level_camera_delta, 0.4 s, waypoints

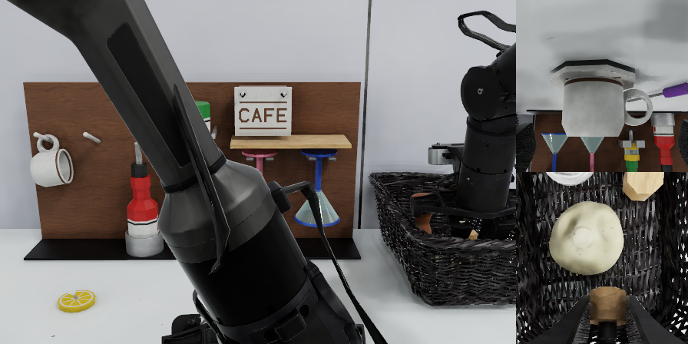R 280 290 636, 7 96 26, 100 -6 -6, 25. L 0 297 433, -7 58 81, -100 1 -9, 99. Camera 355, 0 28 96, 100 0 0

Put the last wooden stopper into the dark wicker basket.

R500500500500500500489 L498503502501501501501
